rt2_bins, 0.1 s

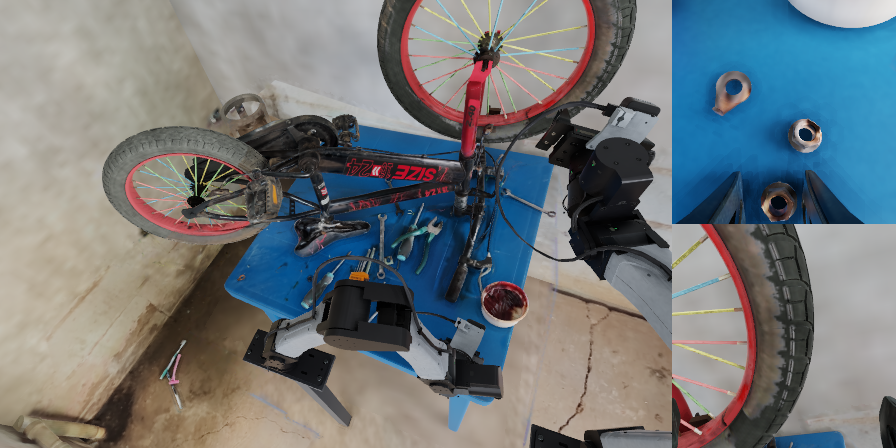R 451 -177 491, 100 2 5, 3 -97 -26, 97. L 174 -60 14, 65 -10 -75, -17 -99 -1, 30. Camera -149 -37 960, 50 35 -79, 36 -92 -18

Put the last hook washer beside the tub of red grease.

0 128 128 128 128 128 128 1 128 128 134 128 128 128 175
